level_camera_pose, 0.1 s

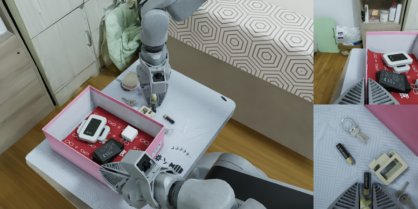R -5 764 626, 0 100 0, -99 0 -16, 23. L -128 686 338, -72 52 46, 54 0 84, 4. Camera 787, 0 78 63, 100 0 0
R499691406500600500401500484023 L468671334428552546554500584004

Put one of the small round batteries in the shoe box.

R499693406500600500401500484025 L468671334428552546554500584000
